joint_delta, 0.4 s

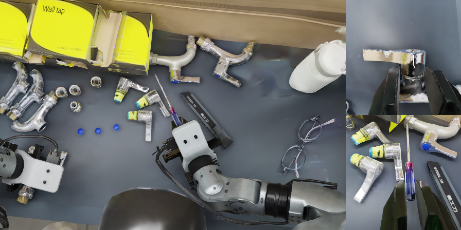R joints -50 -45 81 -28 63 5 -51, 244 -3 44, 73 44 -52, 51 -86 -1, 10. L joints -61 109 -100 -13 -16 -21 -38, 120 249 19, -7 -35 -93, -98 18 0, 24. Camera 121 -4 943, 15 2 -99, 11 -99 0

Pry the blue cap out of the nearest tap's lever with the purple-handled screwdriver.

R527546501578455471514490 L504503497503503502505476
